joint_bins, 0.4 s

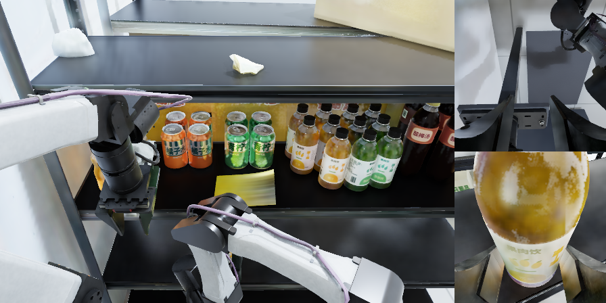R joints 57 180 75 76 79 27, 338 -12 81, 91 -41 -9, -40 -91 4, 61. L joints -20 64 48 -62 -3 -19, 163 167 401, 21 -2 -98, -2 -100 2, 42. Camera -243 1 862, 81 -1 -59, -1 -100 0

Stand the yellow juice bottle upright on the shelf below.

118 149 165 125 127 119 58 124 119 113 154 106 117 125
